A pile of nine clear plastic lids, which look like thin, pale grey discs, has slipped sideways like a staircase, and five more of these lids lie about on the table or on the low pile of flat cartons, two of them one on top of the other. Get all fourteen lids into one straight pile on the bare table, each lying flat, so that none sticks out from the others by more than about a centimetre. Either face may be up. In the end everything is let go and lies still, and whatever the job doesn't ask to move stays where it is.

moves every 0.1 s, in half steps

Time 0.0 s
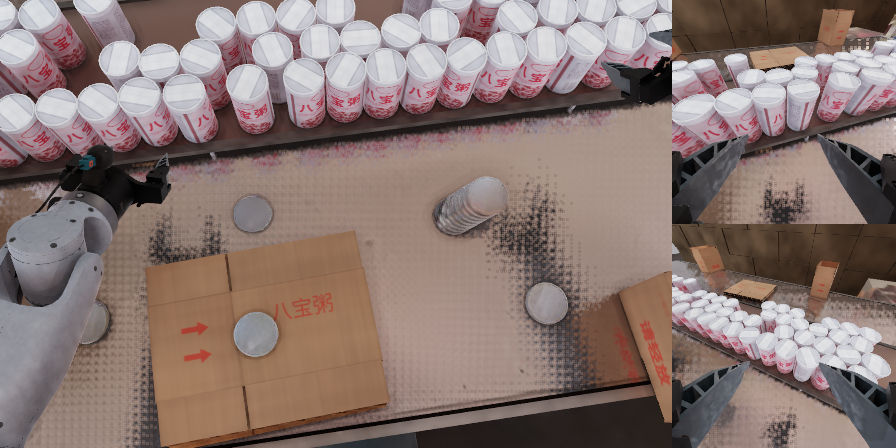C572 R597673365459559570585498552082e633637243 L425704342511559580599501486083e405658214

R484518487491502494500
R468536473481502491500
R438558456470502487500
R426574446462504482500
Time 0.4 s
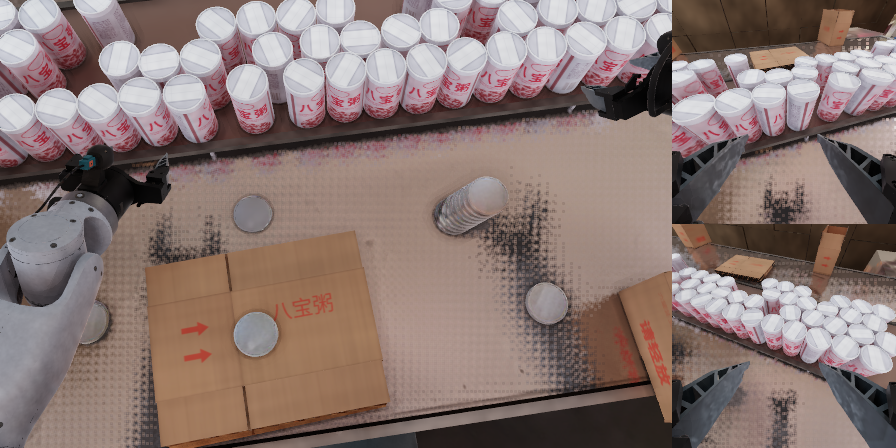C572 R591683358468574559588499548082e632638245 L425704342511559580599501486083e405658214

R408578439460502482500
R408578441460502482500
R410576443460502482500
R421578439455506475500e456410588
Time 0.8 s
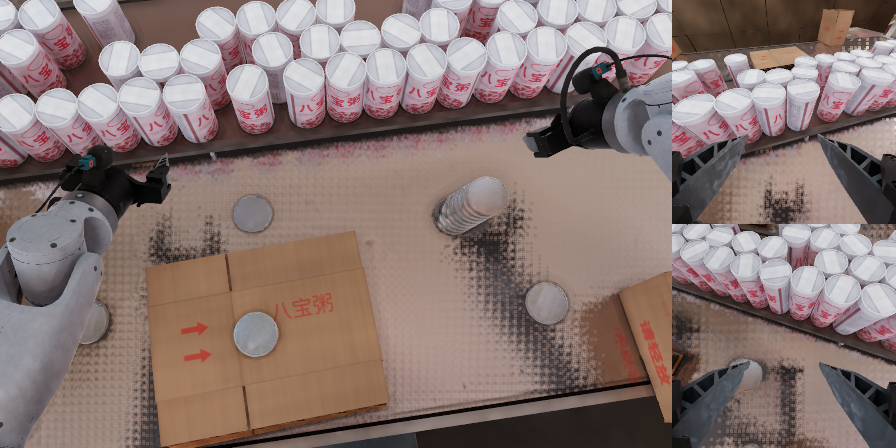C572 R575699347477590538589504545082e627636255 L425704342511559580599501486083e405658214

R417582434452506470500e435422603
R418586430451506466500e415440612
R435562451464502472500e419458590
R450540472477498482500e433476564
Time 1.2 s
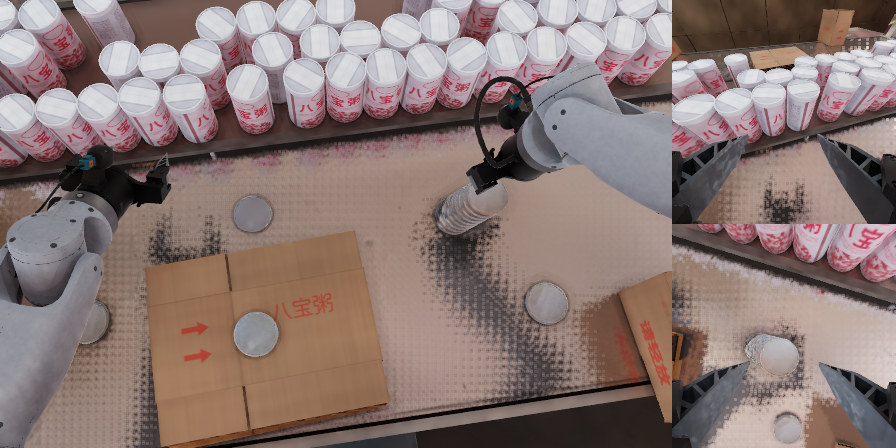C572 R561714334494599510591502540082e615627271 L425704342511559580599501486083e405658214

R477518492491498491500
R492504501
hold
hold
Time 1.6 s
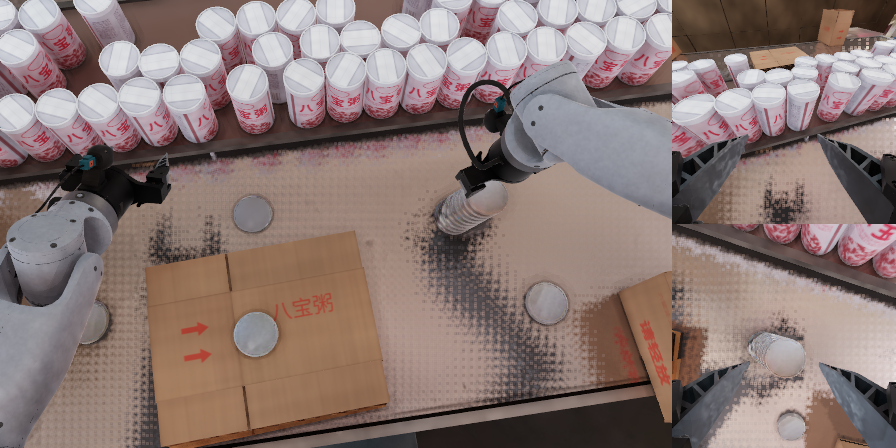C572 R559715334496600508591500541082e612626274 L425704342511559580599501486083e405658214

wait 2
R505524495500514500500
R508548487500528500500
R507554483496518499500
R502546488
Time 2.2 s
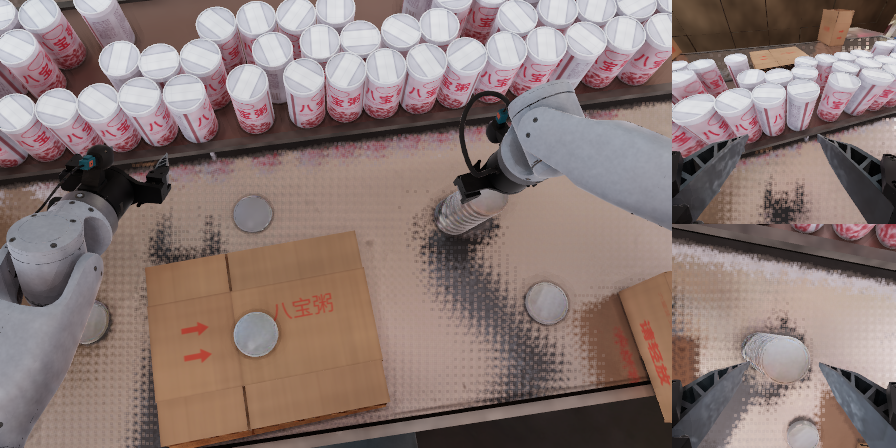C572 R560723332497600508596500529082e611628275 L425704342511559580599501486083e405658214

R489538494e484502514
R478536488e479498517
R473530492
R471530491
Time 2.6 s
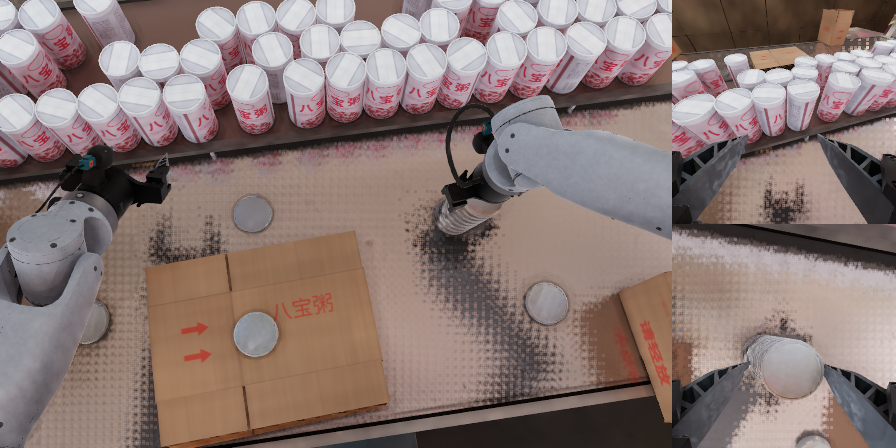C572 R556730331497600509596500529082e607629277 L425704342511559580599501486083e405658214

R472532487
R472532487
R473532490
R475532490
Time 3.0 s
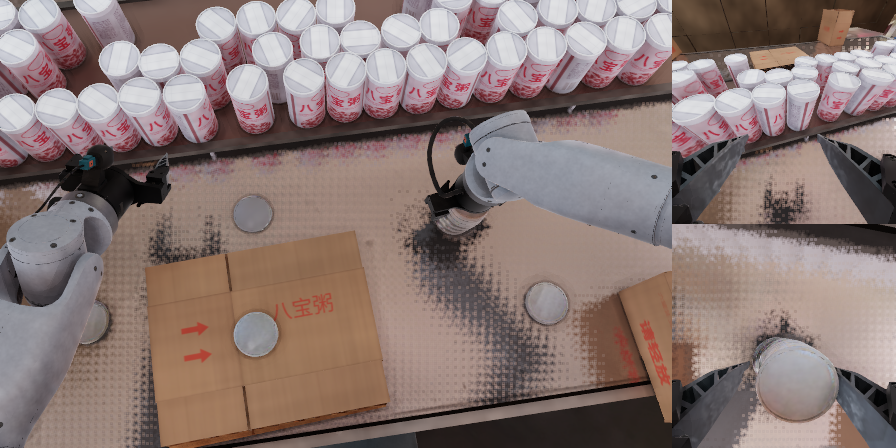C572 R550736330497600508596500529082e604632280 L425704342511559580599501486083e405658214

R481526491
R485520492
R493510495500500500477
R498506498500500500477
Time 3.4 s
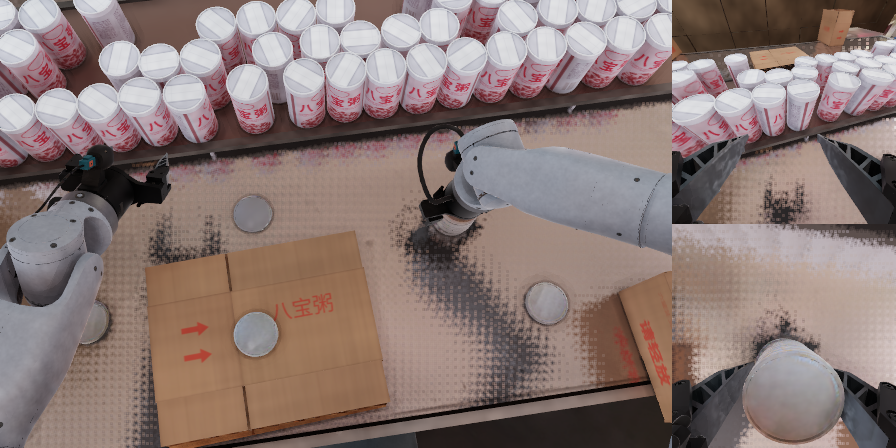C572 R548739329497600508596500529068e601633281 L425704342511559580599501486083e405658214

R500502498500500500488e495490503
R500502498500500500495e495490503
R500502498500500500518
R501502496500500500518
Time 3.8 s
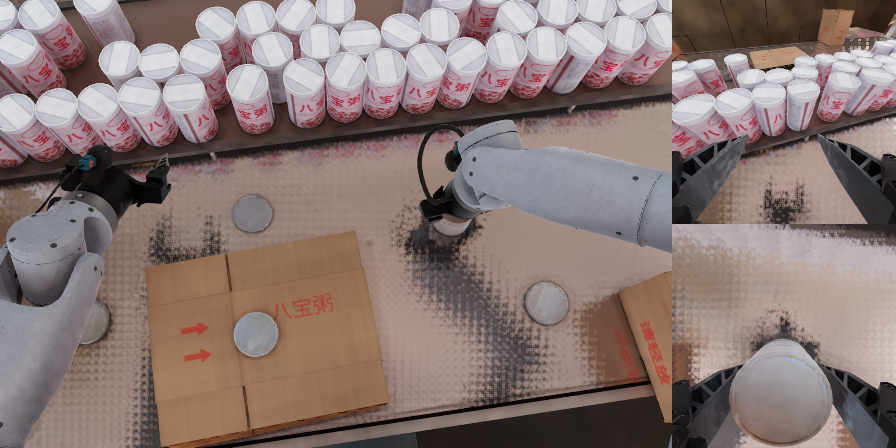C572 R548739328497600508596500529077e601632281 L425704342511559580599501486083e405658214

R501502496500500500511
hold
hold
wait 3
R500472500500494500500 L488510474490500500500
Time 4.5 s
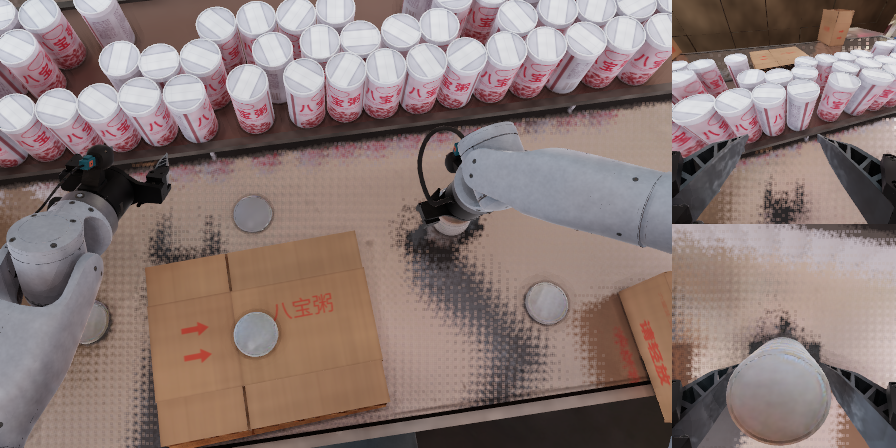C572 R548738328497600508595500530082e602631281 L425705341511560579599500486083e404656213

R500444500500488500500 L474522449481500503500
R497406504502480502500 L454532420471502505500
R493380503504474503500 L446542396463502506500
R465380490506470503500 L435542388460500510500
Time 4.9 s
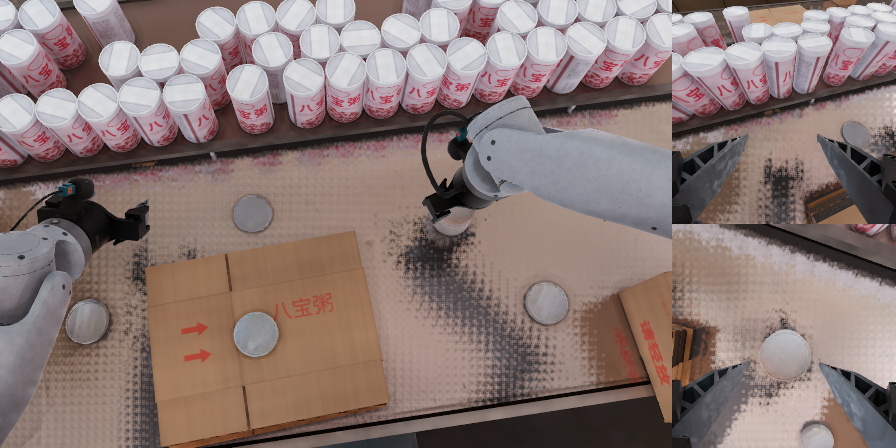C572 R546720326496600508589501545082e605623279 L416712324510577563599500485083e401647207

R440394472505466505500 L437544387458502508500
R409436449503466505500 L439546389458502508500
R394472439504470503500e452462523 L435548386458500508500
R388496428504468501500e434468532 L437546389458500508500
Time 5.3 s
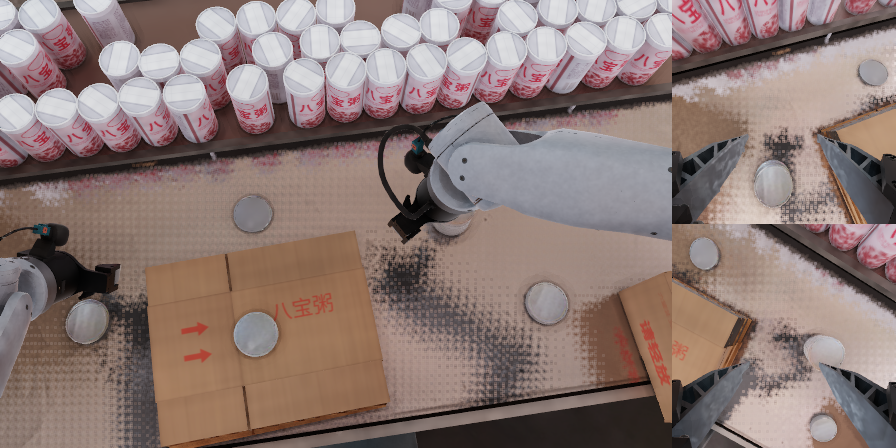C572 R528709316491599509577502563082e600616280 L405722300507593537598499483083e399638203

R390502428504468501500 L434546390460500508500
R390506426502470500500 L452536418471500505500
R386506425502470500500 L463526437477498504500
R385506423500470502500 L483514469488498502500
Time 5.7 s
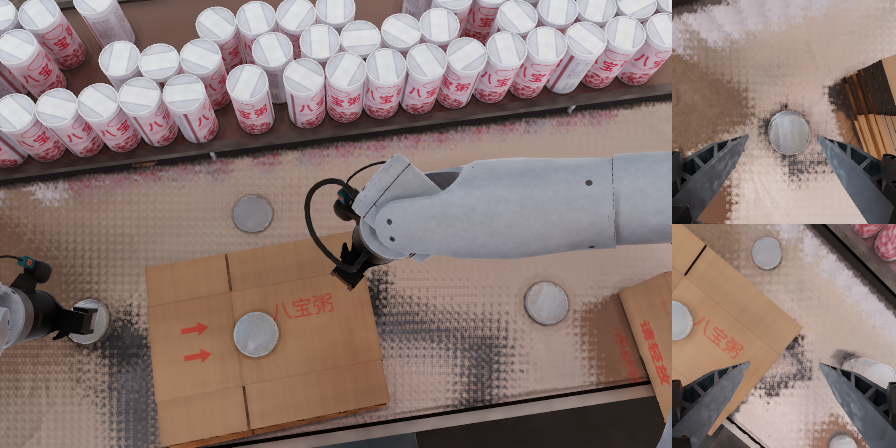C572 R506710302488599509563501578082e585614286 L396728285504598518599499483083e398635202

R385506421500470502500 L491504491
R386506425502472502500e394498516
R386504425502470502500e389500509
R388504428504470501500
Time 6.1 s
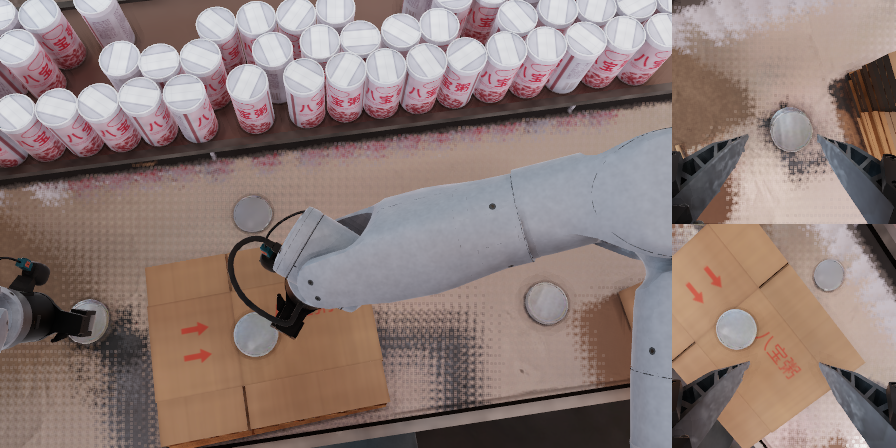C572 R484711288485599507547501588082e565615289 L396729284503598517599499483083e398635202

R390504426502472500500
R414506440500478500500
R438504456500484502500
R467502477502492502500
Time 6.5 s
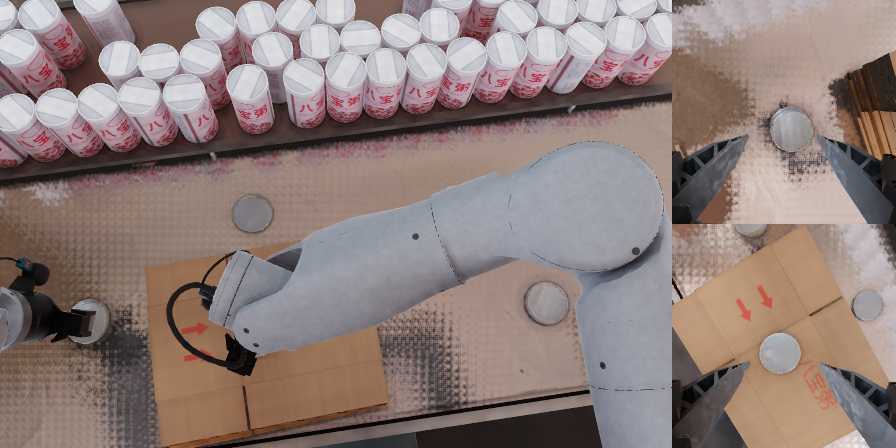C572 R469712278484598506535500594082e551617288 L396729284503598517599499483083e398635202

R487500490
R496498499
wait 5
R498520500
R498542498
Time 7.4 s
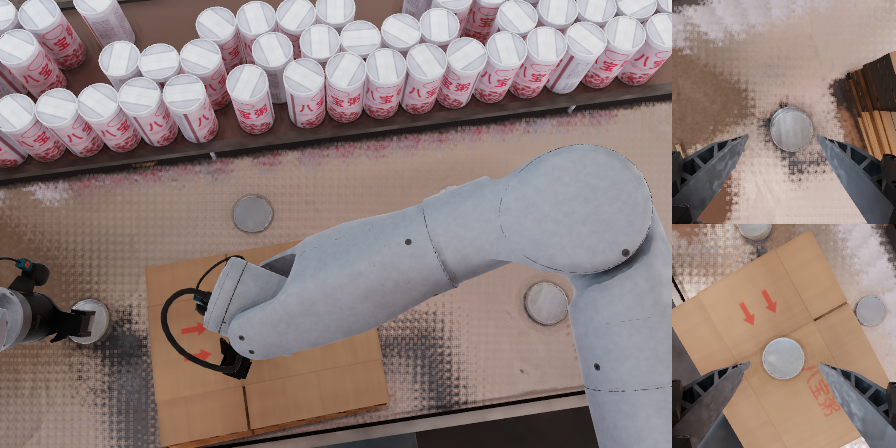C572 R467714277483598507534499594082e549618288 L395729284503598517599500483083e398635202

R503550494
R503546494
R503534496
R503524496e488502496
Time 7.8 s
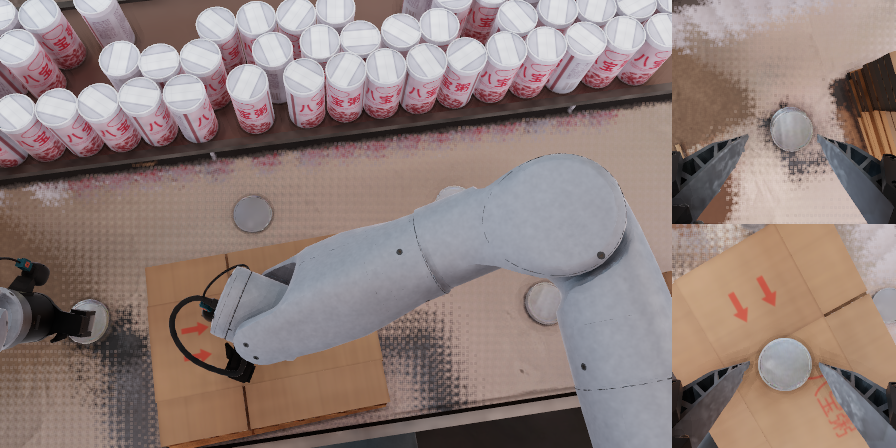C572 R468722276483598506534500594082e548623288 L395729284503598517599500483083e398635202

R500512498498500498473e490492496
R502502502500500498473
R502500500500500500486
R502502500500500500491
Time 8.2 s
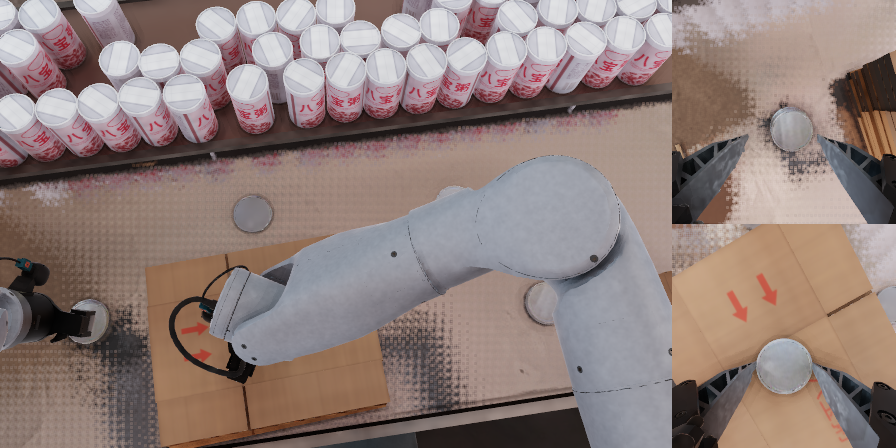C572 R467722276483598506534500594064e547622288 L395729284503598517599500483083e398635202

R502502500500500500492
R502502500500500500492
R511474506
R520446511
R561454538
R602480559
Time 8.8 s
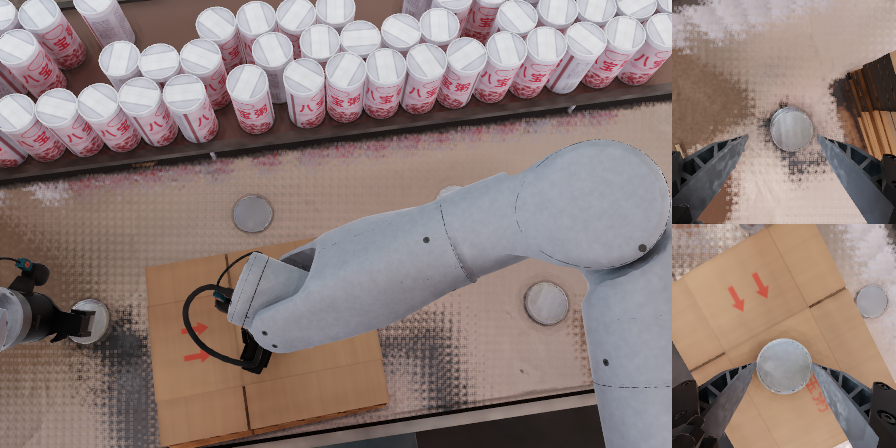C572 R476715281483598506532500595064e556617288 L395729284503598517599500483083e398635202

R627500569
R629504569
R629506569e616480486
R629506569e607476477
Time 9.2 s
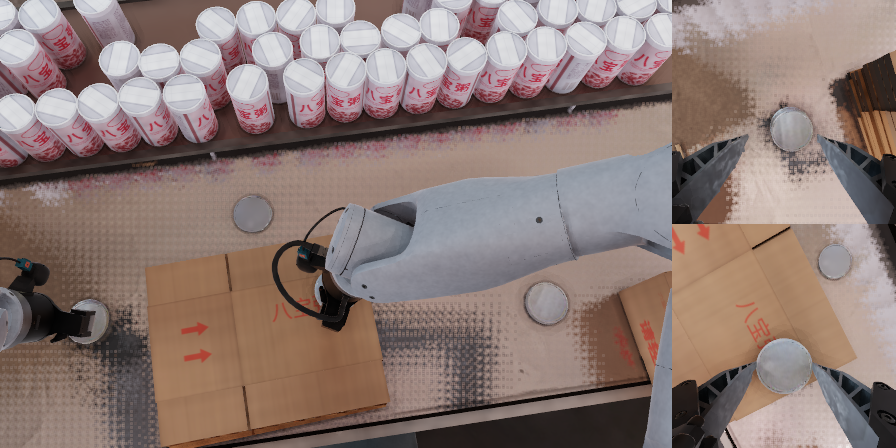C572 R501717294483598505532500595064e580614287 L395729284503599517599500483083e398635202

R628504571
R629504569
R629504567
R629504569500506500490e569480460
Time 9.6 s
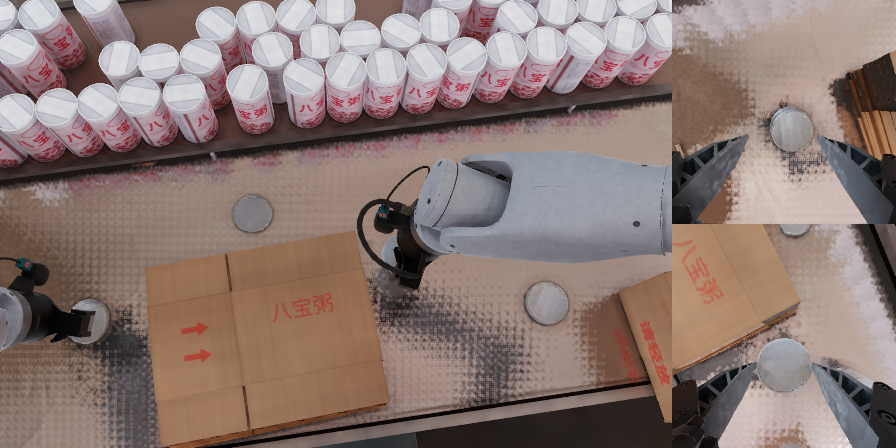C572 R526718307483598505532501595064e599612281 L395729284503599517599500483083e398635202

R627506569500506500490e553476462
R624504570
R598502556
R572500542
